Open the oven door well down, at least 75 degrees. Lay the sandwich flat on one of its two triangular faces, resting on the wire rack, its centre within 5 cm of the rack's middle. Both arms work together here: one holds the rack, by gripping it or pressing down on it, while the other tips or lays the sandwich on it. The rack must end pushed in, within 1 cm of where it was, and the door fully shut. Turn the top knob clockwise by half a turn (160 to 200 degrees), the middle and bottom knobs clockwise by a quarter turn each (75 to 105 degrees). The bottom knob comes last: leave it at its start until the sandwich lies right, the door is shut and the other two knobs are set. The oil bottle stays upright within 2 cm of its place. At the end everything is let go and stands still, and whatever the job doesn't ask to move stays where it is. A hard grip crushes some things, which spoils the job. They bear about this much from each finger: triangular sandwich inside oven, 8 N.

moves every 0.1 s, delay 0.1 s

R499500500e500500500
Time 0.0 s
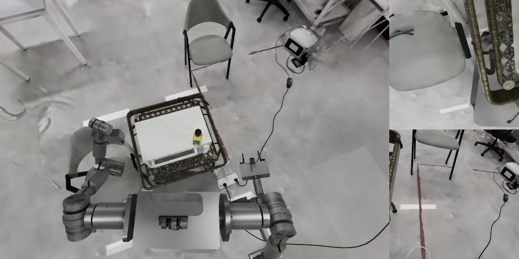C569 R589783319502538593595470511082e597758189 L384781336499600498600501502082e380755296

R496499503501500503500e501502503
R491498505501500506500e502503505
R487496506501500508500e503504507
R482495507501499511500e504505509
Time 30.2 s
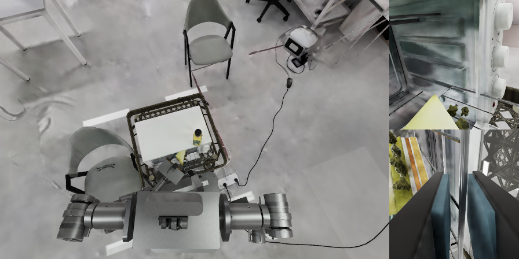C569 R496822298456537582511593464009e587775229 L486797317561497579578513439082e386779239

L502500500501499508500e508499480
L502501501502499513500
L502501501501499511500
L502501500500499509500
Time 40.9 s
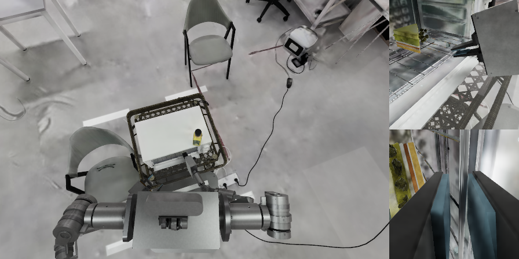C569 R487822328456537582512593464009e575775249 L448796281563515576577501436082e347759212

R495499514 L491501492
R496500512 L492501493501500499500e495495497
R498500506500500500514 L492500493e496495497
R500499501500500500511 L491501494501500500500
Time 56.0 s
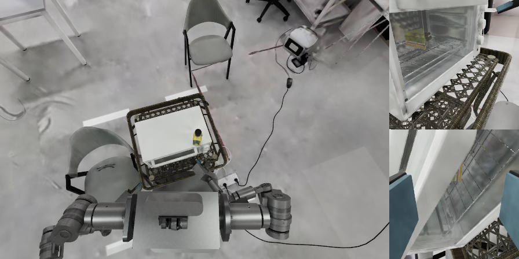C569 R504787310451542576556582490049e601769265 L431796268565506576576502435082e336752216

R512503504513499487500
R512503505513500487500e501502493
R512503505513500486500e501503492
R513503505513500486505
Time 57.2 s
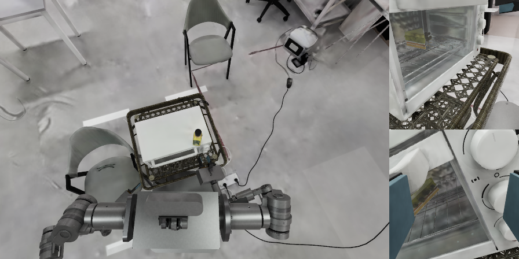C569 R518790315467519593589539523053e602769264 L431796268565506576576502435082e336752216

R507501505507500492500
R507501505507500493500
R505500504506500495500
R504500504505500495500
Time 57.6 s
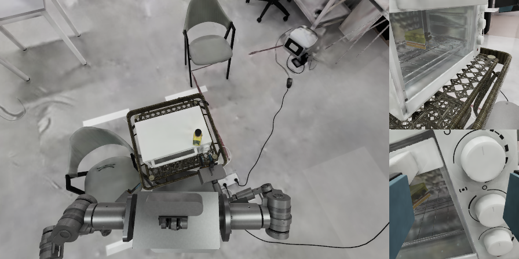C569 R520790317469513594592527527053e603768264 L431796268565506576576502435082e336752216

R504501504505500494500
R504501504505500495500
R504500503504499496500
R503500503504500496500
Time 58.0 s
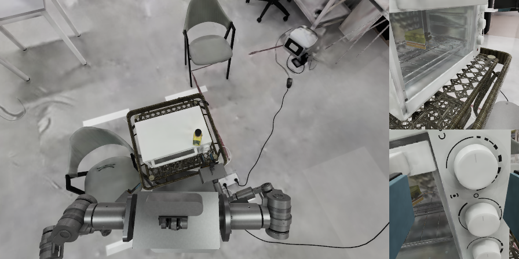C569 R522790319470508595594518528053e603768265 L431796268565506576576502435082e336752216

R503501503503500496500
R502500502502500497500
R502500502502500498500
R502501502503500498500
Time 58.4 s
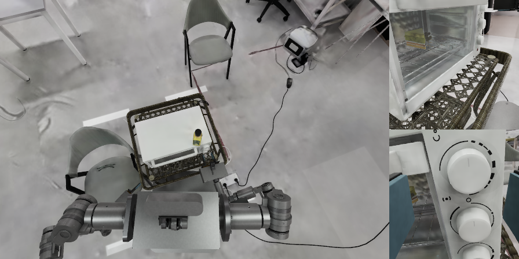C569 R523790320470506595595513529053e603768266 L431796268565506576576502435082e336752216

R502500502503500498500
R502500502502500498500
R502500502502500497500
R502500502502500497500
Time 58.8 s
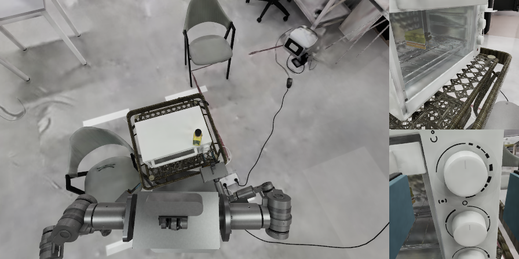C569 R524790321470504595595509529053e603767266 L431796268565506576576502435082e336752216

R502500502503500498500
R502501502503500498500
R501501502502500497500
R502500502502500497500
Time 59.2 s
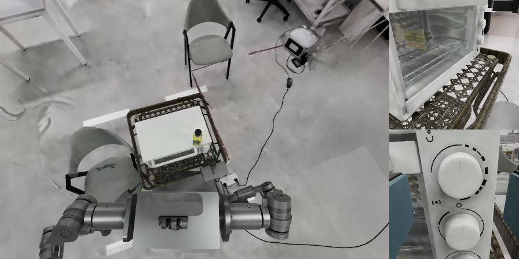C569 R525791321470501595595504530053e604767267 L431796268565506576576502435082e336752216

R502500502502500498500
hold
hold
hold
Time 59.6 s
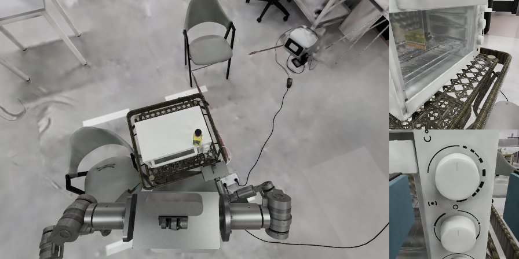C569 R526791322470500596595501530053e603767267 L431796268565506576576502435082e336752216

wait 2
R498500506
R496500511
R496499514
R496499512
R496499512
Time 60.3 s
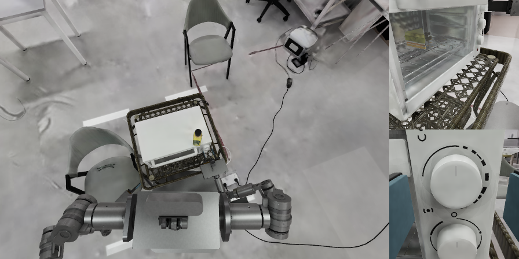C569 R525791326470500596596500530053e603766269 L431796268565506576576502435082e336752216

R496500513
R496500513
R496499512
R498499506501500500495
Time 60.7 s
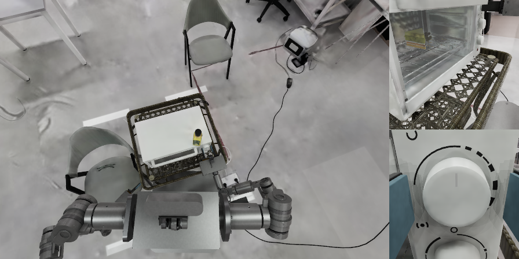C569 R523791332470500596596500530053e601766272 L431796268565506576576502435082e336752216

R499500502501500500495
R500500500500500500491
R500500500500500500491
R500500500500500500491
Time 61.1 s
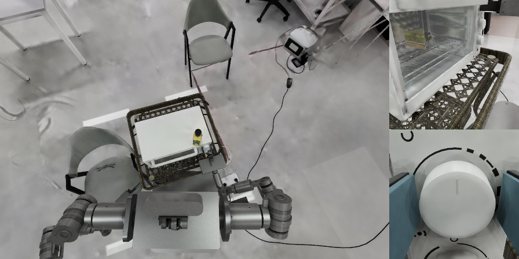C569 R522790333470499596596500530044e601765273 L431796268565506576576502435082e336752216

R500500500500500500491
R500500500500500500494
R500500500500500500495
R500500500500500500495
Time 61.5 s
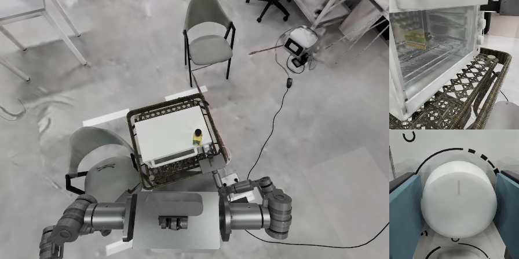C569 R522790333470499595595500530039e601765273 L431796268565506576576502435082e336752216

R500500500493499521505
R500500500486499543500
R500500500484500548500
R500500500484500548500
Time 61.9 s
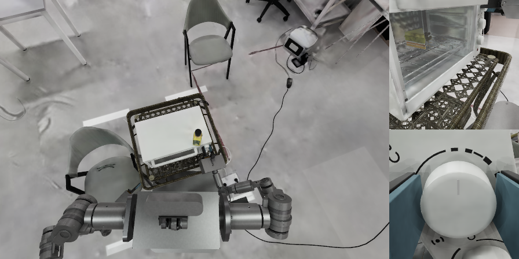C569 R522790333470499595586543528039e602766271 L431796268565506576576502435082e336752216

R501500500485500548500
R501500500485499548500
R500500500484499548500
R500500500484500548500
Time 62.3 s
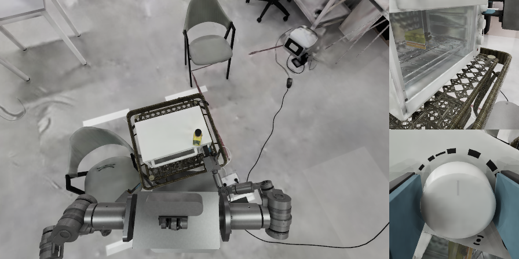C569 R522790333470499595532594511039e602767268 L431796268565506576576502435082e336752216

R500500500484500548500
R500500500485499548500
R501500500485500548500
R500500500484500548500
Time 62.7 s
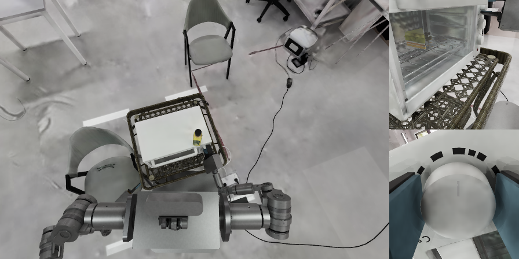C569 R523791333470499595459590488039e603768265 L431796268565506576576502435082e336752216

R500500500484499548500
R500500500485499548500
R500500500485500548500
R500500500484500548500
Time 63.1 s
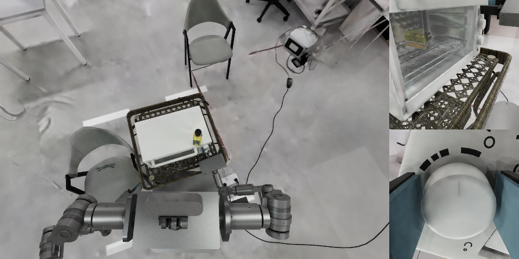C569 R523791333470499595410534472039e603768263 L431796268565506576576502435082e336752216

R500499500491499526515
R500500500498500505515
R500500500500500500507
hold
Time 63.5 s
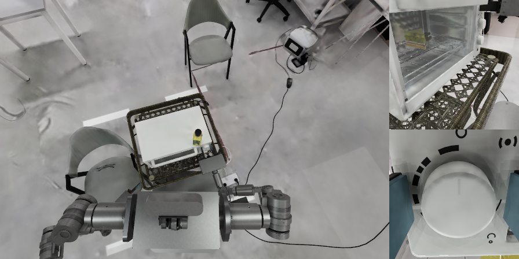C569 R522790333470499595405500470054e603769262 L431796268565506576576502435082e336752216

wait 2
R502501495501500498500
R504502489501500497500
R505502486501500496500
R505502486501500496500
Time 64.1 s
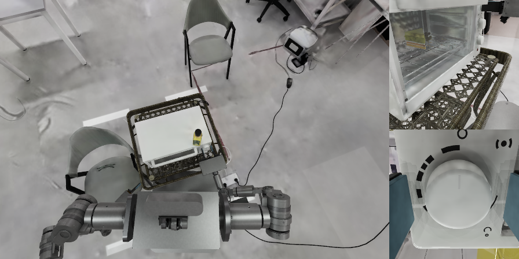C569 R523790330470498595405503470054e604769261 L431796268565506576576502435082e336752216

R503502492
R500504498503500492500
R500505500505500485500
R500506500505500483500
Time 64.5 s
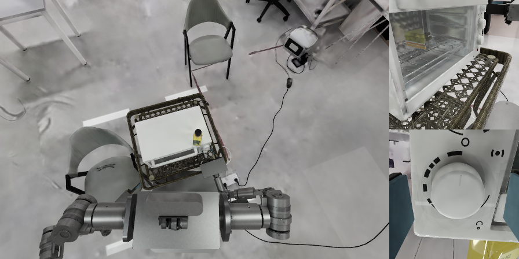C569 R524792327470499595406515470054e605769259 L431796268565506576576502435082e336752216

R500507500506500483500
R499507500506500483500e497502496
R499506500505501483500e497502496
R500506500505501484500
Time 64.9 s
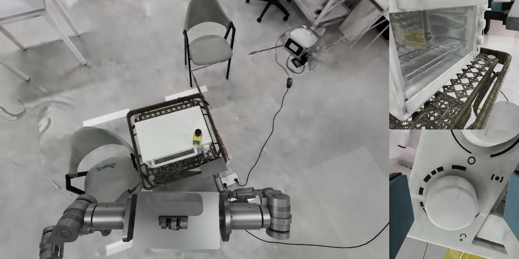C569 R524794327470498595413541473054e604770259 L431796268565506576576502435082e336752216

R500506500506500483500
R500507500506500483500
R500507500505500483500
R500506500505500483500
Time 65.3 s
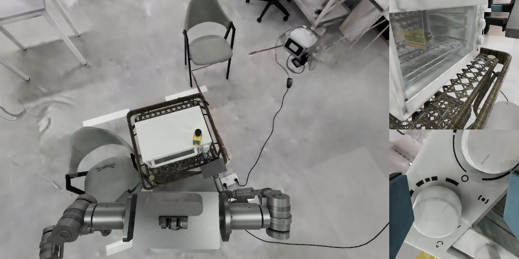C569 R524798327470499595427564478054e602770259 L431796268565506576576502435082e336752216

R500506500505500483500
R499507500506500483500
R499507500506500484500
R499506500505500484500
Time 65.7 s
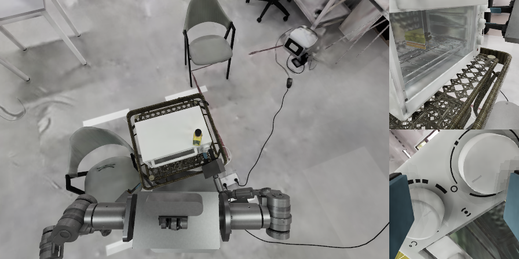C569 R524800327470499595446582484054e601770259 L431796268565506576576502435082e336752216

R500506500505500483500
R500506500506500483500
R500506500506500483500
R500507500505500483500
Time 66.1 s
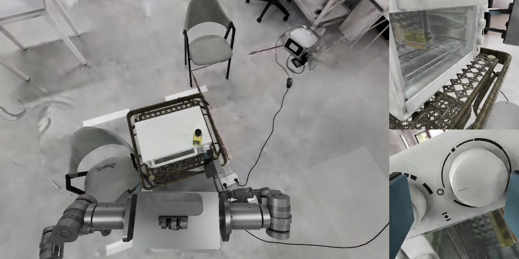C569 R524803327469499595469595491054e600771259 L431796268565506576576502435082e336752216

R499507500505500483500
R499506501506500484500
R499506502506500484500
R497503507503500491500
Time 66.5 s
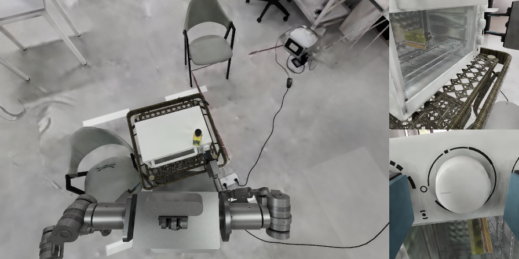C569 R524806327469499595494600499054e598771260 L431796268565506576576502435082e336752216

R496500512
R496500513500500499500
R496500512
R498499506500500500495
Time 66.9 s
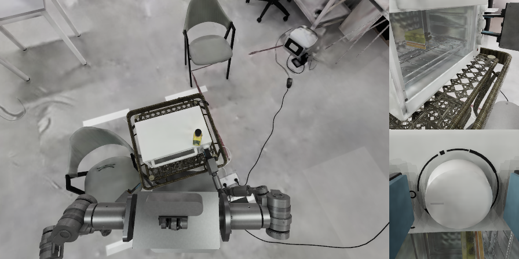C569 R523807332469499595499600501054e596771262 L431796268565506576576502435082e336752216

R499499501500500500495
R500500500500500500491
R500500500501500500491
R500500500500500500491
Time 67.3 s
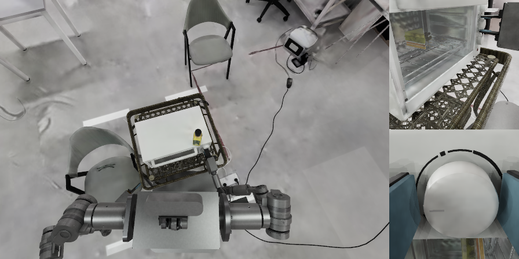C569 R522806333470499595500600501044e596771263 L431796268565506576576502435082e336752216

R500500500500500500491
R500500500500500500494
R500500500500500500495
R500500500500500500495
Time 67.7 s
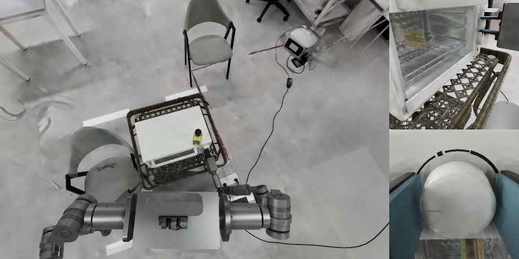C569 R522807333469499595500600501039e596771263 L431796268565506576576502435082e336752216

R500500500500500500505
R500500500493500521500
R500500500486500543500
R500500500485500548500
R500500500485499548500
R500500500484499548500
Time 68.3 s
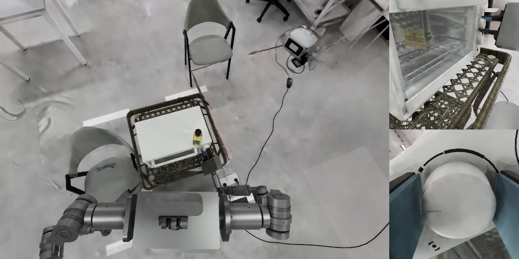C569 R522807333470499595443580483039e595771262 L431796268565506576576502435082e336752216

R500500500484500548500
R500500500484500548500
R500500500485499548500
R500500500492500526515
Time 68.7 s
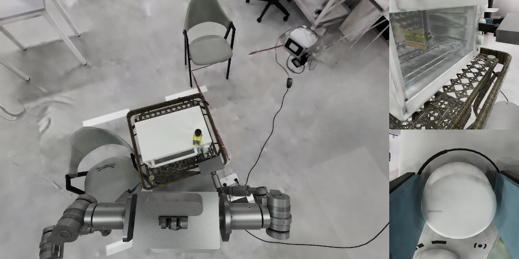C569 R522807333470499595406515470039e596771261 L431796268565506576576502435082e336752216

R500500500498500505515
R500500500500500500507
hold
hold
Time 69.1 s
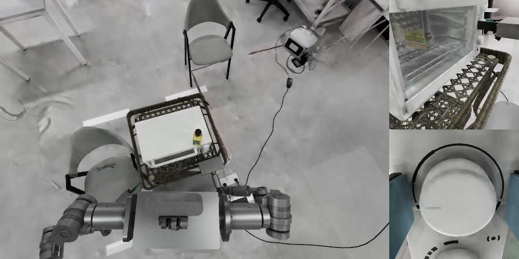C569 R522806333470498595405500470054e596771260 L431796268565506576576502435082e336752216

hold
R502501495
R504501490
R504502488
R503502489
R503502491
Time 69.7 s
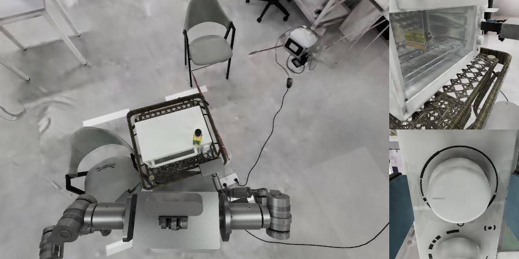C569 R524807330470498595405500470054e596772259 L431796268565506576576502435082e336752216

R503501492
R502501494
R501503495
R501504494
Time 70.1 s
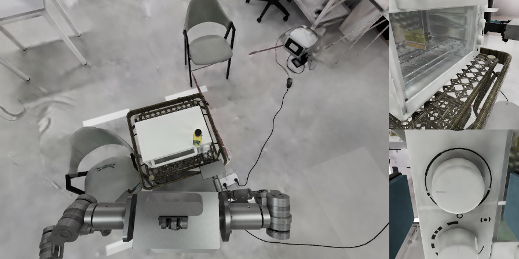C569 R524807326470498595405500470054e597772257 L431796268565506576576502435082e336752216

R502504495
R502503496
R501503496
R501503496
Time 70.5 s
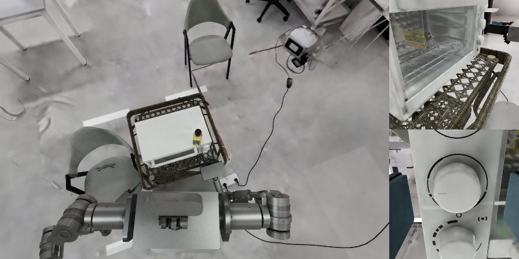C569 R525808325470498595405500470054e597772256 L431796268565506576576502435082e336752216

R501502496
R501502497
R501502497
R501502498
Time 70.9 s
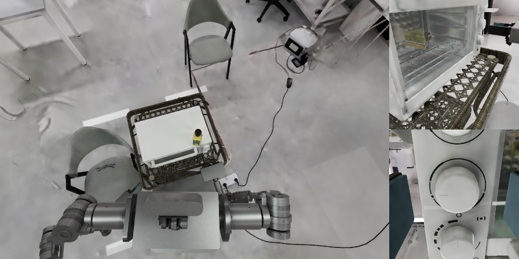C569 R526809323470498595405500470054e597772255 L431796268565506576576502435082e336752216

R500502498
R500502498
R501502497
R501501497
